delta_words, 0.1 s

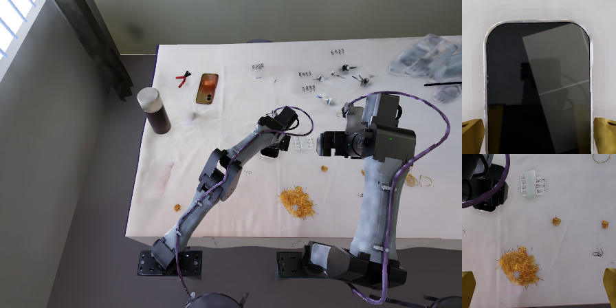R 297 637 358, 2 88 47, 100 0 -4, 92. L 155 927 543, 11 92 38, 96 0 -28, 76. Camera 950, -1 89 47, 100 1 0

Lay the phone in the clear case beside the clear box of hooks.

R tipaway 0 open 1 L away 8 tipaway 2 ccw 1 close 12
